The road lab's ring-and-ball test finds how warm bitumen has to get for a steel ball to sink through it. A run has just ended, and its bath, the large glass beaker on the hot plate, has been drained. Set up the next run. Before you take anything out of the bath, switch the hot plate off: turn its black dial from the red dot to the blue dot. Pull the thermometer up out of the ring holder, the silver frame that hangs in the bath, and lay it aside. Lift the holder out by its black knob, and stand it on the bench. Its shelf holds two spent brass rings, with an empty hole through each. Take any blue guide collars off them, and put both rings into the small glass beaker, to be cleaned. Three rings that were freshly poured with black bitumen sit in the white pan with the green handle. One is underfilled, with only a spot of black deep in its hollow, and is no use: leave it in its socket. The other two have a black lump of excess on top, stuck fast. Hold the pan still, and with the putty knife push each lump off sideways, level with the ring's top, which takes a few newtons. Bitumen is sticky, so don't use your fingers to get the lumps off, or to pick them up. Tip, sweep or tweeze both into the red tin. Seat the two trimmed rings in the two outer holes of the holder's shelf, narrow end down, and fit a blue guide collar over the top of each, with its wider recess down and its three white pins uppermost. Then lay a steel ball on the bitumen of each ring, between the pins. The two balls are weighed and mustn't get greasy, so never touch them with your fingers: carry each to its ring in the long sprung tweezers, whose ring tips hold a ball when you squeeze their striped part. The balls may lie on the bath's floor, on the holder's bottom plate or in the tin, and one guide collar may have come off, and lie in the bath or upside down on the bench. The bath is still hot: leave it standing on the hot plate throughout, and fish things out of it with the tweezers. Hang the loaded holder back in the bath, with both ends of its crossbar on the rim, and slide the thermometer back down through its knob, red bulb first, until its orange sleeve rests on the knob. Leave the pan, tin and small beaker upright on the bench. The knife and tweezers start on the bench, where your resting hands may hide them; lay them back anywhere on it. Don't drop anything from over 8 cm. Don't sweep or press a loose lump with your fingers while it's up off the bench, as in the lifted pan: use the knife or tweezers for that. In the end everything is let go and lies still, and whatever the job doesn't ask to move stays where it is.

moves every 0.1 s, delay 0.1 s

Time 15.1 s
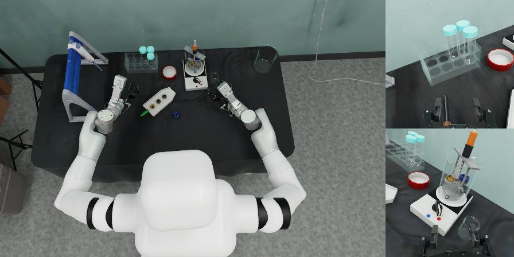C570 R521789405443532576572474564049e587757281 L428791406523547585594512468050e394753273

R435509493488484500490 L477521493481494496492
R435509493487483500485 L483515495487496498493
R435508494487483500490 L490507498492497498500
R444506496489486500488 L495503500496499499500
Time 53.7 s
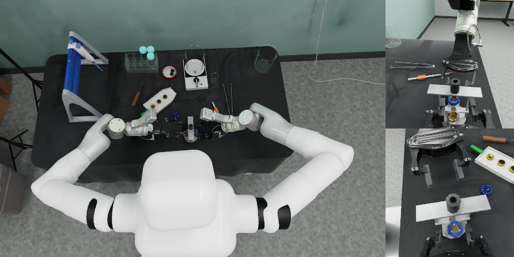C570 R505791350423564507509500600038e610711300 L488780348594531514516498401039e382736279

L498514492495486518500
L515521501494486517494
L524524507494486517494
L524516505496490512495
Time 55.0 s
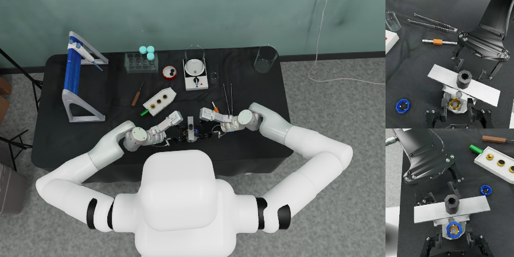C570 R504792350423564507509500600038e609712300 L493791349568564535546499411034e384739280

R495519500
R499513499500500499480
R500506498500500499480
R500502498500500500486
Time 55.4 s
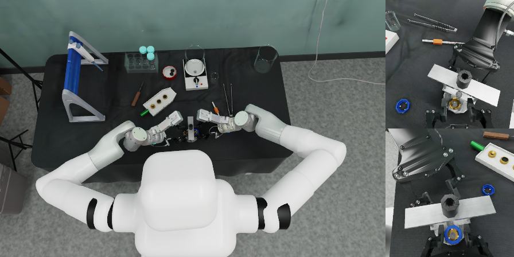C570 R502797351424564507509500600030e606714303 L493791349568564535546500411034e384739280

R500502499500500500491
R501494499500500500491
R501486499500500499491
R510478503500502500490 L504507503
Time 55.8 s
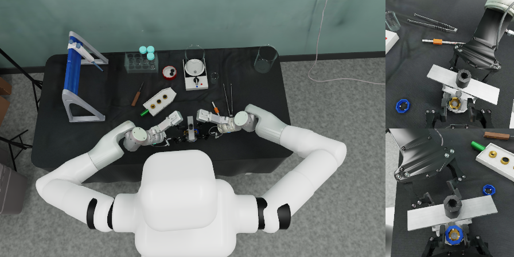C570 R502796350424564507509500600028e607714302 L493791349568564535546500411034e384739281

R519475508500504500490 L508513506
R523485516501506500490 L508516504
R519494520501506500490 L506516502
R513515531500507500490 L503510500500499500481
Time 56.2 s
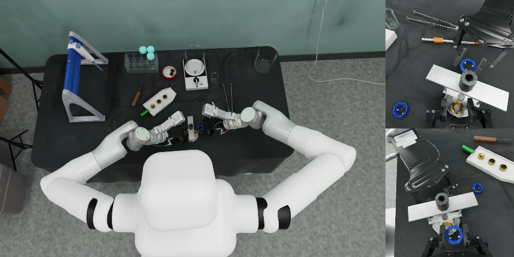C570 R508789354424564511514500599028e610711299 L495796351568564535546500411034e386741282

R507530541500508500490 L502504498500500500481
R503538537500507500490 L502500498500500500487
R501537530500506500490e480526513 L502500499500500499494
R501530516499504500490e486522507 L501492499499500499494
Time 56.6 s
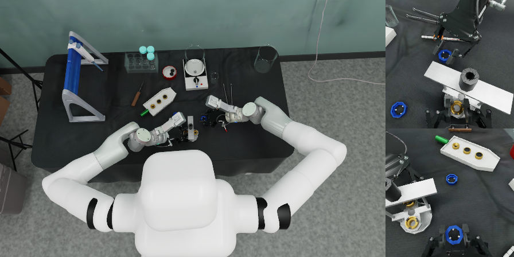C570 R512799369426564519524499597028e605715304 L495798351568564536547501412021e387742282

R499524504 L501486499499500500494
R499514499 L495481507501499499504
R500506499 L490481513502498498500
R500502498 L477479527502495498500
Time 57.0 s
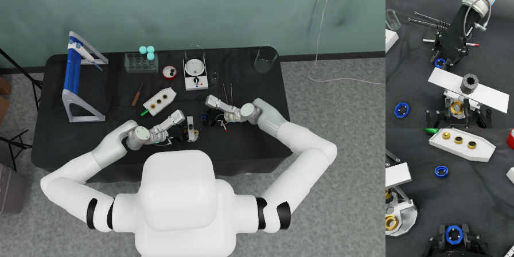C570 R512807372426564520527500596028e602720306 L493792353568564537548500412021e386740282

R500501498 L470476537503493498500
L472478549504491498500
L481481551503490497500
L501487556503490496500
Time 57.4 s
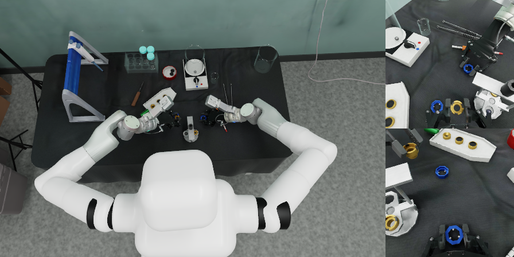C570 R512806372426564520527500596028e602721306 L484785367566561545556501417021e385738284

L514492560503491496500
L527496559503492496500
L531498558503491497500
L540501553503491496500
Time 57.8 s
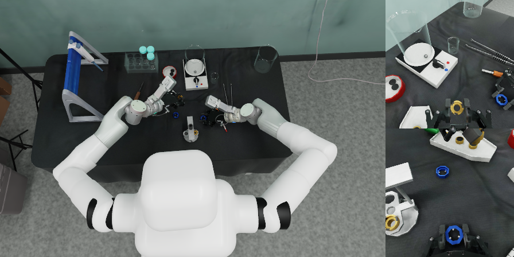C570 R512807371426564520526500596028e602721306 L490783391561556556567502425021e397744295

L544503550503492496500
L550506544503492496500
L553507541503491496500
L556508534502492496500
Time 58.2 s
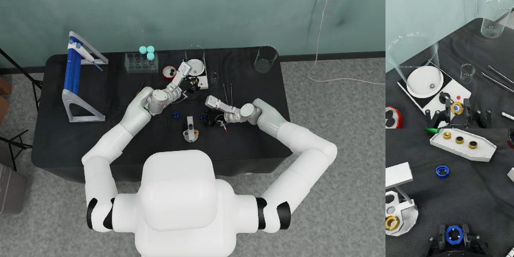C570 R512807371426564520526500596028e602721305 L509785412555549568577501436021e422748307

L555509531502493497500
L544509524502494498500
L533511516501496498500
L516514508
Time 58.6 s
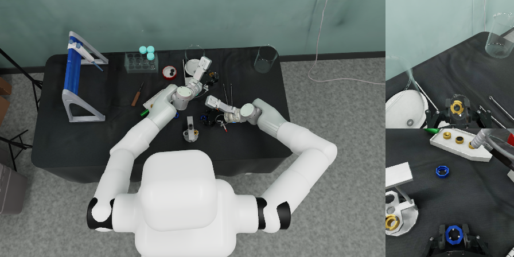C570 R512807371426564520526500596028e602721305 L526788421551545573582500443021e441748312

L507515503
L501510501
L502503500
L502499500
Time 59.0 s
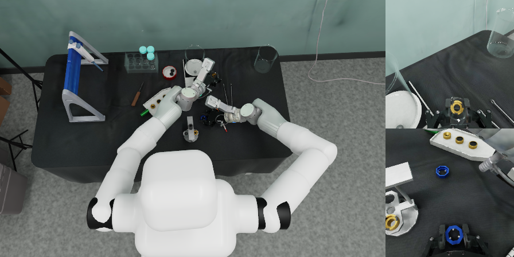C570 R512807371426564520526500596028e602721305 L528793423550545574583500444021e447747313

L502499499
L502499499
L502499499
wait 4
R500500500500500499514 L501500500500500500514
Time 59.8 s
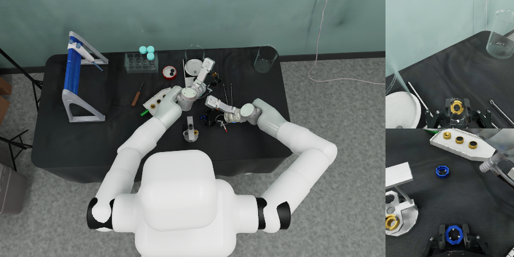C570 R512807371426564520526500596028e602721305 L528793423551545574582500443021e447747313

R500500500500500499511 L501500500500500500512
R502493500500500500508 L497495496500500500509
R504486501 L493490492
R503475496 L482492488499500500500
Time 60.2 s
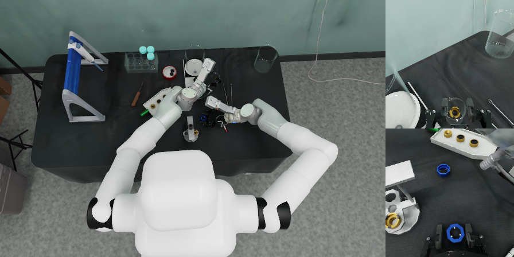C570 R513806371427565520526500596037e603720305 L528792422550545573582500443032e445747312

R499468491501502501500 L472497485498500501500
R492465481502504501500 L456503480496499502500e452506488
R487465472501506501500 L447506476496500502500e445505483
R482475463501506502496 L440508474496501504500
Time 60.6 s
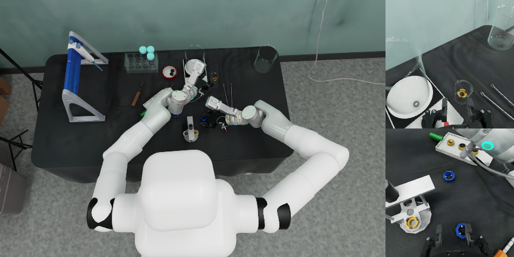C570 R512797364428566523531500595037e608715300 L516791415550549572582499443032e431750309

R482485460501505502500 L439509472495500504500
R486494466499503501500 L439507473495500503500
R490497476 L439508472495500503500
R495498490 L438507473496500503500
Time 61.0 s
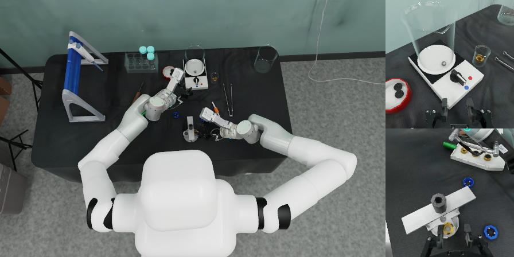C570 R506792351429565529537500593034e613714293 L489794403547557567582500443032e408749298

R497498497e501505496 L439507473496500503500
R499498502e501504497 L442507475495500503500
R498497501 L446507476496500503500
R499498502 L461505483497499503500
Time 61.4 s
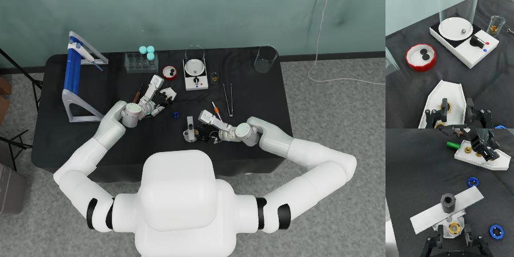C570 R505792349429565528537500593034e613715292 L466797393546562563581500442032e393744289

R499497502 L474504489
R499497502 L490500495
R499497502 L495500499
R499497502
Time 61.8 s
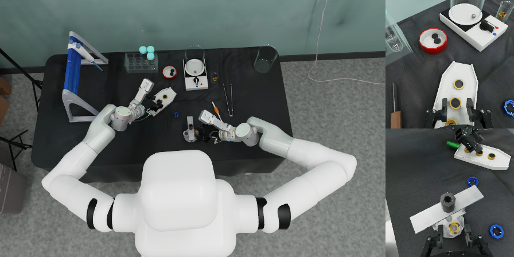C570 R506792349429565528537500593034e613715292 L460798391544564563582500443032e388741285

R498497502
R499497502
R499498501
R499498501
R499498501
R499498501
R499498501
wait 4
R495506502500499500500 L503506504
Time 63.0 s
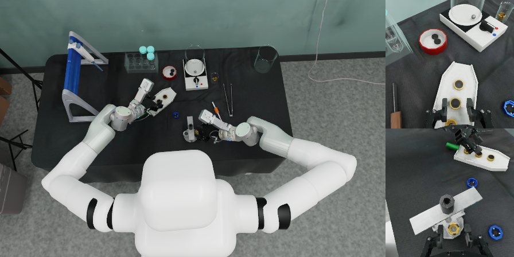C570 R505792350429565528537500593034e613716293 L460798391544564563582500443032e388742285

R490512503500497500500 L505512508
R491518502500497500500 L506516507
R495520500 L504517504
R499514498499499499481 L502511502500501500483
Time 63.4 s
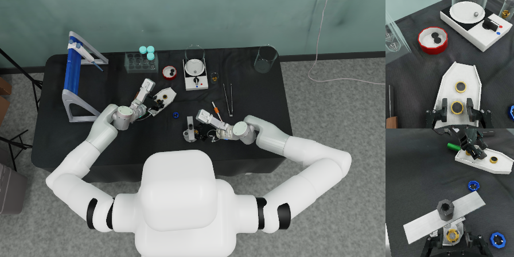C570 R502796352428564527535499594034e611717296 L461803393544564563582500443032e390743287

R500507498499499499481 L502504500500501500483
R500503499500499500487 L501500500500500500488
R500502499500500500494 L501499500500500500494
R500495499500500500494 L502493500500500500494
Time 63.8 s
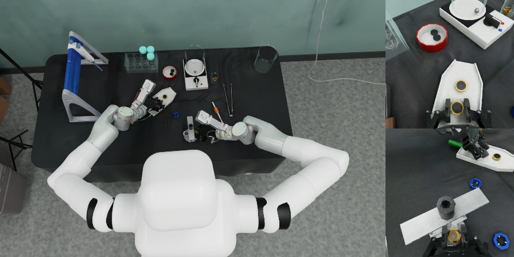C570 R502797351428564526534500594021e610718296 L461804393544564563582500442022e391744287

R500488498500500499494 L502486500500500500494
R504485509500501500504 L505483496500502500504
R506486518500503500500 L508484490501504500500
R513489538501507500500 L518485476501508500500
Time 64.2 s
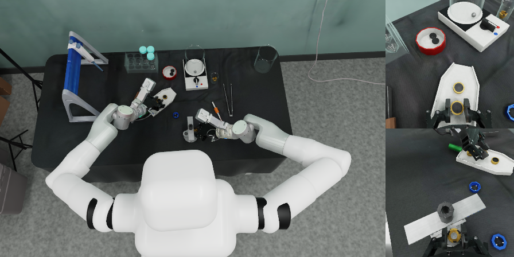C570 R503793352428564526535500594021e610717296 L462800392545564562581499441022e390742286

R516490551501508500500 L525486465500511500500
R519489562501510499500 L532488455500514500500
R519488564500511499500 L535488450500515501500
R518487565501510500500e487505514 L537491447500516501500
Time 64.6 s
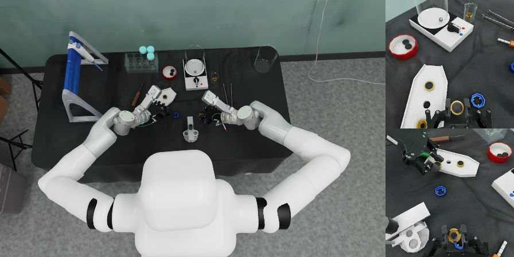C570 R510789372432565535546500589021e608716299 L472794378554564554571500429022e386739283

R519487566501510500500e484507515 L537493446500516500500
R519491565500511500500 L534498449499515500500
R519494565500511500500 L533500452500514500500
R517502564500511500500 L528502466500510500500
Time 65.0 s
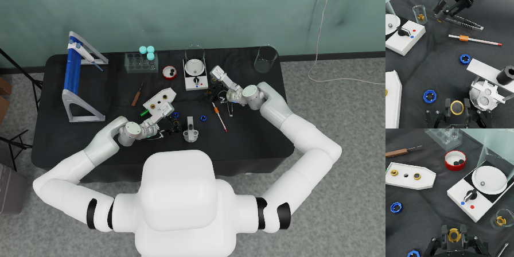C570 R519785401439564546560500580021e601718307 L487792355565564540553500415022e383737281

R517509562500511500500 L524503477499508500500
R513515548500508500500 L520503492500504500500
R509517535500506500500 L518503502
R504520518500503499500 L511502503
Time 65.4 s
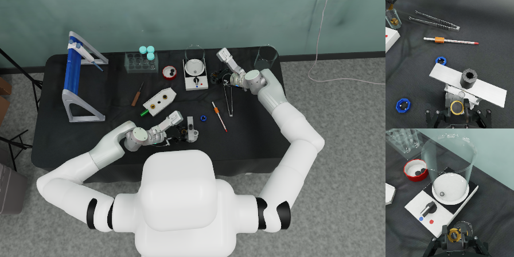C570 R526788420444564553569500573021e591720315 L494793350568564536547500412022e385739281

R501520506 L504501501
R500514500
R500508499
R500503499
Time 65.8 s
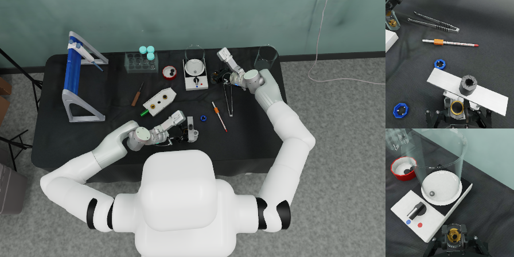C570 R526793423445564554570500571021e586722317 L495794351568564536547500412022e386740283

R500503498
R500503498
R501503499
R502503499
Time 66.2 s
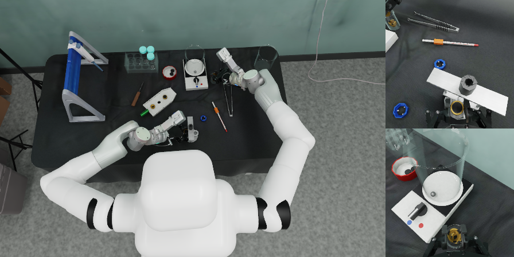C570 R526793423445564554570500572021e586722317 L495794351568564536547500412022e386740283

R502503499
R501503499
R501503499
R501503499
R501503499
R501503499
R501503499
R501502499
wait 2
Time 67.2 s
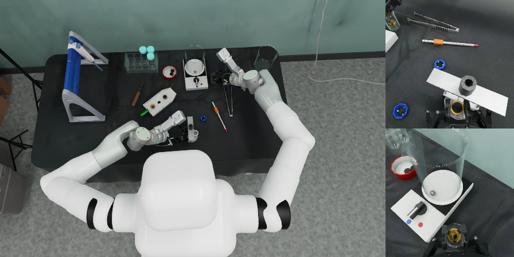C570 R526793423445564554570500572021e586722317 L495794351568564536547500412022e386740283

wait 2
R501501500500500500514 L500501499
R501501500500500500512 L499502499500499500500
R503496497500500500509 L498504498
R505491495 L499505497
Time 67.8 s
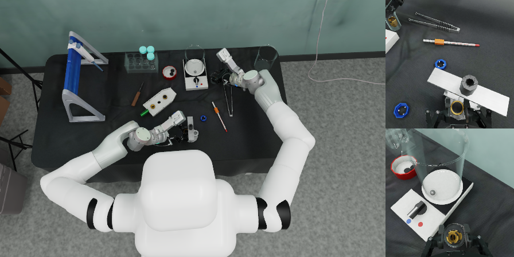C570 R526793423445564554570500572032e586722317 L495794351568564537548500412022e386741282

R498489492 L499507498
R489489491 L499508499
R470493485500498501500 L499508499
R457496483500497501500 L500507499
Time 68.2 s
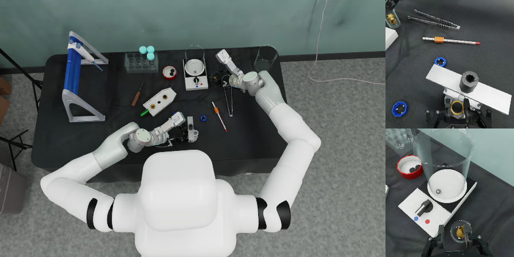C570 R523791418446565554570499572032e589722315 L495796350567564537548500412022e386741282

R445499478500496501500 L500505499
R439500475500495501500 L500502498
R437503473499495501500
R437505474499496501500
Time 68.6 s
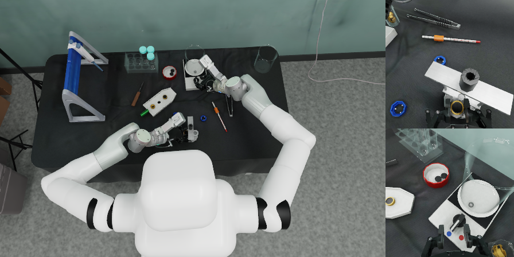C570 R504791412444565552567499574032e586724316 L495797350567564537548500412022e387741282

R438509474500496501500e474520504
R438512474500495501500e470522502
R443514475499496502500
R448512478499497501500
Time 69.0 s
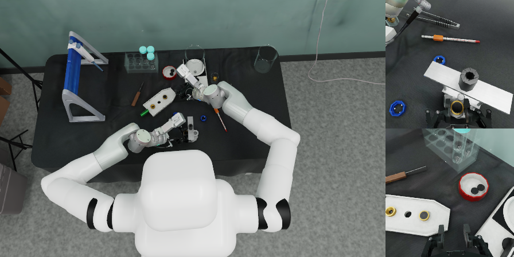C570 R481795403441564549563499578032e576730318 L495798350567564537548500412022e387741282

R464508485
R475505489
R490504496
R496502498
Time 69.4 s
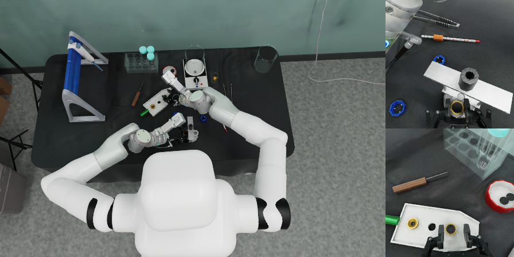C570 R468798398440564547561499579032e568733319 L495798350567564537548500412022e387741282

hold
hold
hold
R496507502500499500500 L500500500500499500514
R492513504 L500500500500499500512
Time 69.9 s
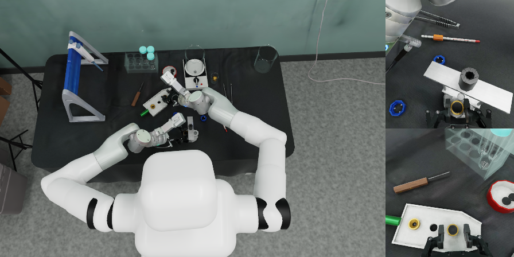C570 R468798398440564547561499579032e567733319 L495798350567564537548500412023e386741282

R492516503 L497495499500500500509
R494516501 L494490497
R498510500499500500483 L487484500502496499500
R499504499499500500483 L482480502504491497500
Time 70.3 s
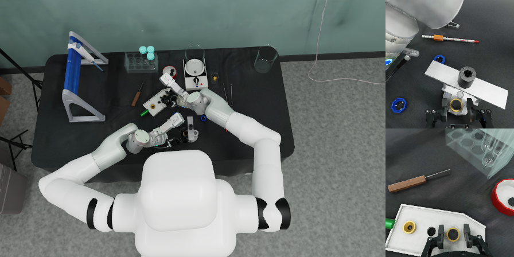C570 R466805399440565547561499579027e563735319 L493794350567563539550500413032e384739279

R498500499500500501488 L478483507506485496500
R499500500500500501494 L477487510507482495500
R499492500500500500494 L483500515507480493500
R500485500500500500494 L488511520507480493500
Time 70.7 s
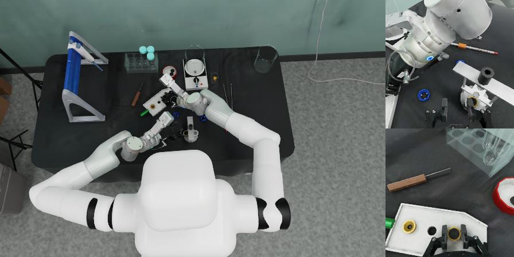C570 R466805399439565547561500579021e563735319 L485788354561555558567504426032e382738273

R507481499500499501504 L492522526508478493507
R516483499501498501500 L494527531509476492507
R537486497501497500500 L498528526507478492506
R551485494500496500500 L499525523505481493500
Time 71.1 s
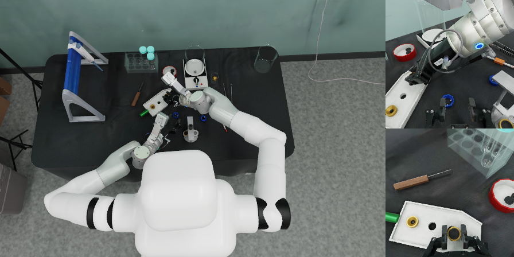C570 R470799397438564545559500581021e570733319 L481794367543539581588503452038e389749269

R563486492500496500500 L500517516504487495500
R565486489501495500500 L500512510502492497500
R563489479501494499500 L500506504501497499500
R561491471500495499500e552489467 L501502501
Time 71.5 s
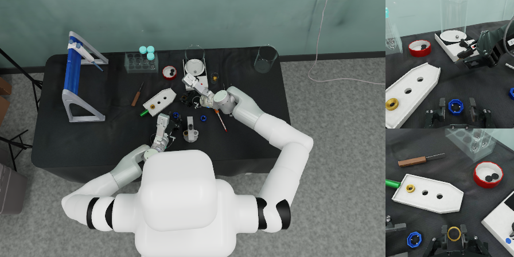C570 R492794391434564540552500585021e590727312 L480800373531533589595499467040e398758268

R554495461500495500500e548491461 L500501500
R549498455500495501500
R533500450500495500500
R522501449499495499500
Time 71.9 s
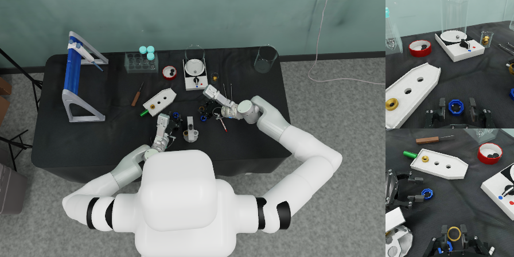C570 R513793373431564534544499590021e608722297 L480800373531532589595499468040e399759268

R498500447499494500500
R485500447500495500500
R477501456500495501500
R478502468499496501500
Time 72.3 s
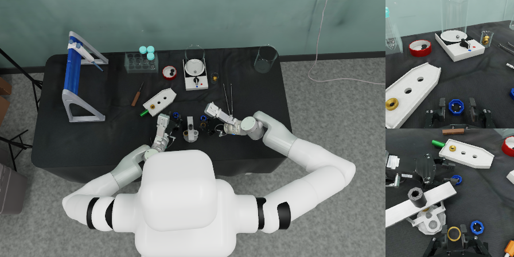C570 R510793355429564530538499592021e613720290 L480800373531532589595500468040e399759268

R481503487
R480504497
R488503501
R495501500
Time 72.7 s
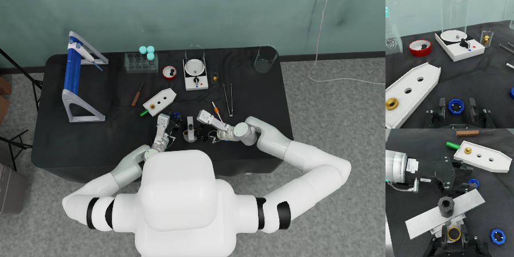C570 R503794351428564528536500593021e612722291 L480801373531532589595500468040e399759268

hold
hold
R500502501 L502505505
R500504501 L503510510500499500500
R500506500 L503513510
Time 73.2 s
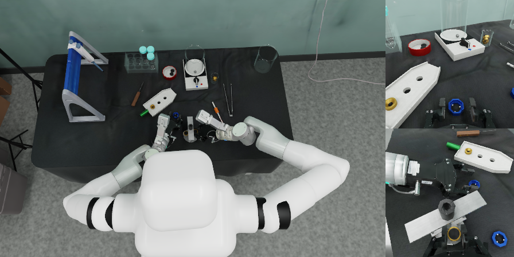C570 R503795351428564528536500593021e611723291 L481802374531533589595500468040e400759268

R499507499 L502513506
R499507500 L501508502500499500478
R499507500 L500502501500499501478
R500504500 L500499501500500500485
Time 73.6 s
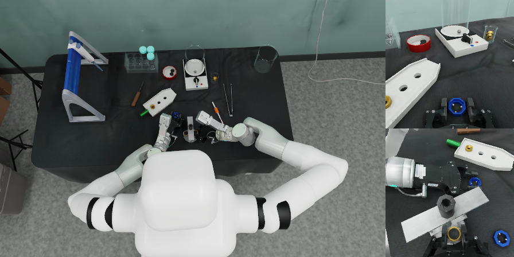C570 R503797351428564528536500593021e611724292 L481806376529533590595500469030e403761270

L500500501500500500491
L499494501500500500491
L499488501500500500491
L496486498496501502490
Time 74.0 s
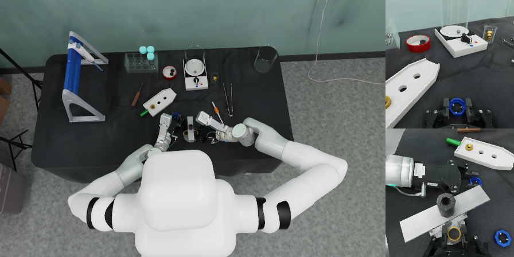C570 R502798351428564528536500593021e611724292 L482805375530533590595500469027e401760270

L492487495492502505490
L484486489485504510490
L480486484479506513490
L477481482476507514490
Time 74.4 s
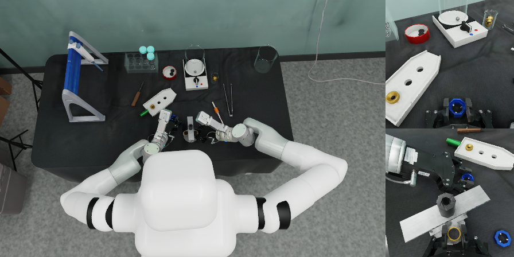C570 R502798351428564528536500593021e611724292 L478804370529553580593504464027e397756271

L476480482475507515490
L475481483476507516490
L476484484476507516490
L478489483475508515490e494466550
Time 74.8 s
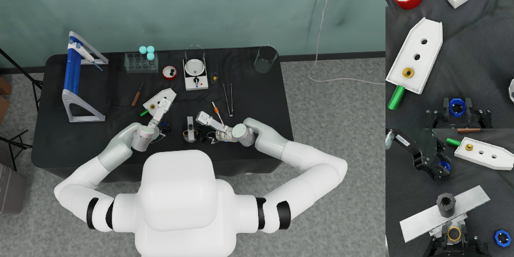C570 R502798351428564528536500593021e611724292 L466800358517588545586509450027e393747283

L476493484474508516490e484434565
L466499482472508520490e486412571
L460501482470508522490e501397572
L457501484471508522490e521388568
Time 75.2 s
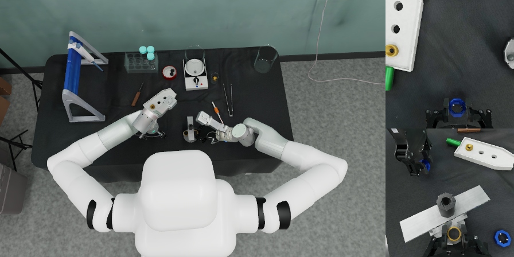C570 R502798351428564528536500593021e611724292 L462801350506599513579504439027e393731300

L456501484471508523490e549380566
L459503489477506520490e561397554
L458504495482504519490e566420541
L464504506491502515490e548453523
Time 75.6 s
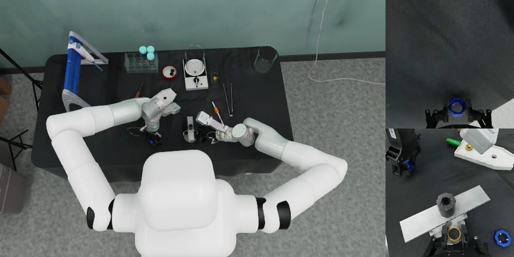C570 R502798351428564528536500593021e611724292 L453805340484596477572495431027e406700320

L479504510499501508490e525483510
L495504503
hold
hold
